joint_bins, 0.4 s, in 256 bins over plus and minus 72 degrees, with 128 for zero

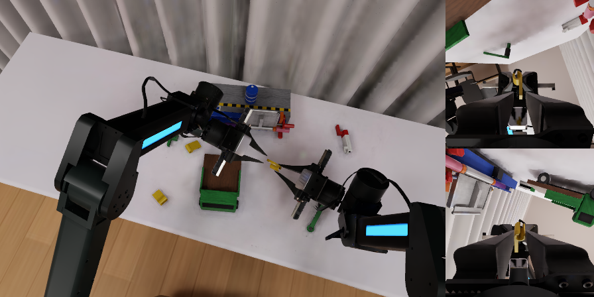R joints 0 128 45 54 -64 -47, 397 -86 104, 37 91 -20, -90 29 -33, 14. L joints -16 141 97 -34 72 98, 410 -33 126, -20 -94 -29, 90 -29 33, 15. Camera 149 6 763, 38 7 -92, 20 -98 0

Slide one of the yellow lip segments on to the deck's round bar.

128 128 128 128 128 128 0 126 128 125 136 128 122 46
